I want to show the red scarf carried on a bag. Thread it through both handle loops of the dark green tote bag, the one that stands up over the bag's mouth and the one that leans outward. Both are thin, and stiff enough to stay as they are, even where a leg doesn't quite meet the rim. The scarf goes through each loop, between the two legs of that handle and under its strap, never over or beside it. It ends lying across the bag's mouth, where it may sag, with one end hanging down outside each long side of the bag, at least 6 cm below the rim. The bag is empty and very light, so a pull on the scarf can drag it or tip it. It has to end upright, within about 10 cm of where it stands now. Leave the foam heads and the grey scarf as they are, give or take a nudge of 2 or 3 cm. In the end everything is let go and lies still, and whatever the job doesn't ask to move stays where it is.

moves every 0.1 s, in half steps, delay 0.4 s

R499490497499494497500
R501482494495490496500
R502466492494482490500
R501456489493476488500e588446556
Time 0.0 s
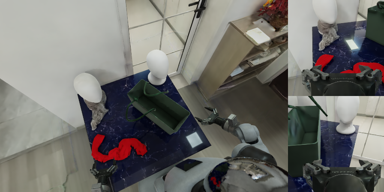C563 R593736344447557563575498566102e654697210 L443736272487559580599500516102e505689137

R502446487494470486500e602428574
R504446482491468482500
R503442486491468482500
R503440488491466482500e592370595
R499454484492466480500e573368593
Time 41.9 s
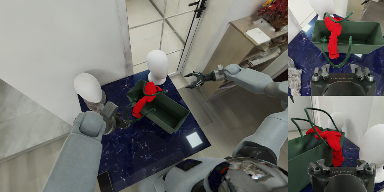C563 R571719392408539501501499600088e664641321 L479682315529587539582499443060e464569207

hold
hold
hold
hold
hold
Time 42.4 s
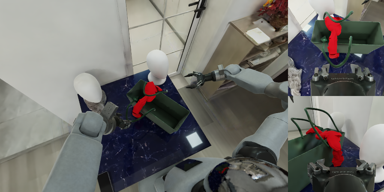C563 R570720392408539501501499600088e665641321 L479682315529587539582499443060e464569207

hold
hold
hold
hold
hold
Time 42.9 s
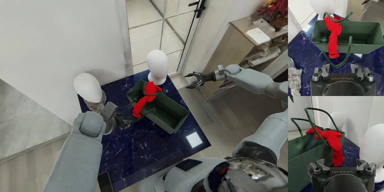C563 R570720392408539501501499600088e665641321 L479682315529587539582499443060e464569207

hold
hold
hold
hold
hold
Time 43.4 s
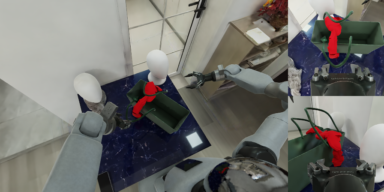C563 R570720392408539501501499600088e665641321 L479682315529587539582499443060e464569207

done
